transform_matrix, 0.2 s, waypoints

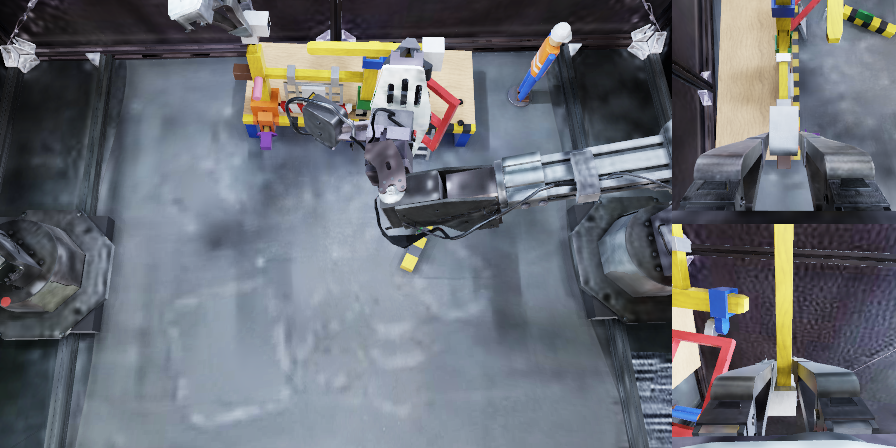R 210 -81 281, 98 -12 -17, 17 5 98, 11. L 273 122 266, -4 -49 -87, -100 8 0, 21. Camera -177 20 787, 31 -1 -95, -3 -100 0
right matrix: 0.114 0.173 0.978 0.210 0.991 0.049 -0.124 -0.081 -0.070 0.984 -0.166 0.281; gripper: 0.011
left matrix: -0.068 -0.997 -0.038 0.273 -0.867 0.078 -0.492 0.122 0.493 -0.001 -0.870 0.266; gripper: 0.021

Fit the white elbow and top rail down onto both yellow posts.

right matrix: 0.091 0.054 0.994 0.236 0.995 0.021 -0.092 -0.067 -0.026 0.998 -0.052 0.278; gripper: 0.000
left matrix: -0.069 -0.997 -0.036 0.273 -0.867 0.078 -0.492 0.122 0.493 -0.002 -0.870 0.266; gripper: 0.000
